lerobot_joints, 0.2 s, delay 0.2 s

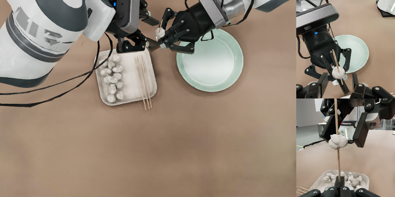R joints 35 32 -3 -128 90 102 -160, 275 -53 97, -47 86 -21, 88 48 -1, 2. L joints -51 13 -13 -128 -96 163 120, 280 -45 176, -2 -71 -70, -100 5 -2, 45. Camera 1 -1 858, 19 -5 -98, 0 -100 5
{"right_j1.pos": 35.3, "right_j2.pos": 31.9, "right_j3.pos": -2.9, "right_j4.pos": -128.4, "right_j5.pos": 90.3, "right_j6.pos": 101.5, "right_j7.pos": -159.5, "right_grip.pos": 3, "left_j1.pos": -51.4, "left_j2.pos": 13.2, "left_j3.pos": -12.6, "left_j4.pos": -128.1, "left_j5.pos": -95.6, "left_j6.pos": 162.9, "left_j7.pos": 120.3, "left_grip.pos": 50}

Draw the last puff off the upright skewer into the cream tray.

{"right_j1.pos": 35.3, "right_j2.pos": 31.9, "right_j3.pos": -2.9, "right_j4.pos": -128.4, "right_j5.pos": 90.3, "right_j6.pos": 101.5, "right_j7.pos": -159.5, "right_grip.pos": 0, "left_j1.pos": -51.8, "left_j2.pos": 14.6, "left_j3.pos": -12.7, "left_j4.pos": -126.9, "left_j5.pos": -94.5, "left_j6.pos": 162.8, "left_j7.pos": 118.7, "left_grip.pos": 50}
